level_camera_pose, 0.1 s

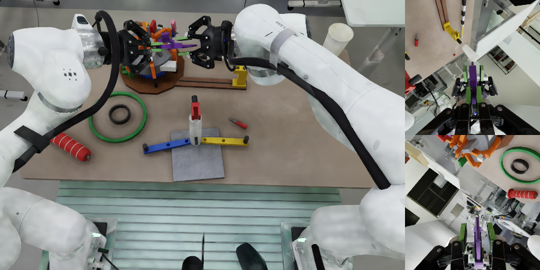R -45 703 615, -85 46 25, 10 62 -78, 31. L -109 662 574, 74 49 46, -9 -60 79, 10. Camera 1036, 1 90 44, 100 -1 0
R489676404415546525510562422031 L473665393574549546491440579010

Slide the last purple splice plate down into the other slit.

R493674402415546525510561422031 L473665393574549546491440579000
